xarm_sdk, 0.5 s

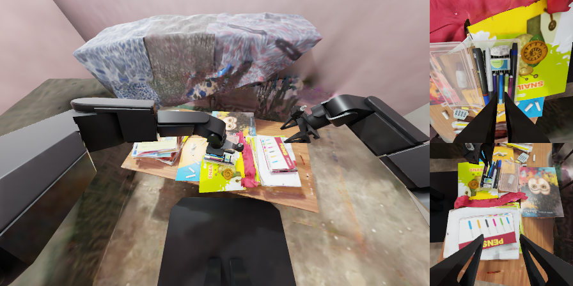R 497 -239 167, 3 58 -81, 100 -6 0, 63. L 463 34 71, -1 -1 -100, -97 24 0, 12. Base. Camera 217 23 572, 51 4 -86, 2 -100 -4
right.set_servo_cartesian([497.2, -238.5, 167.5, 179.9, -35.6, 86.8])
right.set_gripper_position(535)
left.set_servo_cartesian([462.7, 34.5, 71.4, 179.7, -0.4, -104.0])
left.set_gripper_position(104)
base.move(0.0, 0.0, 0.0)

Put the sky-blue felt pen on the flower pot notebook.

right.set_gripper_position(533)
left.set_servo_cartesian([465.7, 34.4, 67.3, 180.0, -0.3, -103.7])
base.move(-0.1, 0.0, 0.0)
